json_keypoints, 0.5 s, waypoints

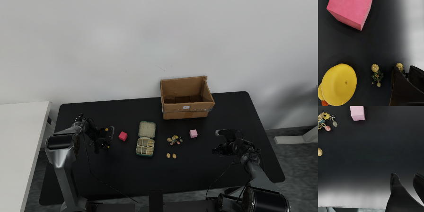R 240 -340 150, 30 2 -96, 5 -100 0, 26. L 340 261 22, -13 -26 -96, -99 10 11, 17. Camera -80 -5 1050, 55 -4 -83, -5 -100 1
{"right": {"points": [204.4, -341.8, 264.4, 238.7, -316.7, 149.9, 241.0, -362.8, 149.8]}, "left": {"points": [355.5, 292.6, 136.7, 321.9, 263.2, 23.8, 358.7, 259.6, 19.9]}}

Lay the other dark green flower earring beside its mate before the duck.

{"right": {"points": [204.4, -341.6, 264.7, 238.6, -317.1, 150.0, 240.8, -362.2, 150.0]}, "left": {"points": [358.3, 295.0, 130.6, 330.5, 265.1, 16.4, 365.7, 262.2, 14.1]}}
